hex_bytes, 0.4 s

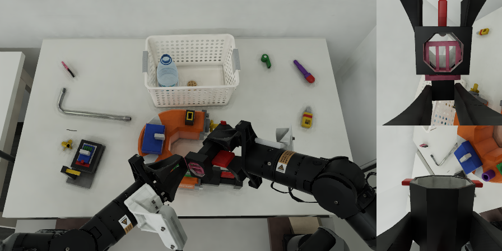R 65 550 184, -72 55 43, 28 79 -55, 50. L -15 554 148, 68 24 69, 30 77 -56, 21. Camera 856, 1 92 39, 100 -1 0

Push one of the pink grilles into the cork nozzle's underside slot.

8057FC8038008008009768368248377DB847843E80
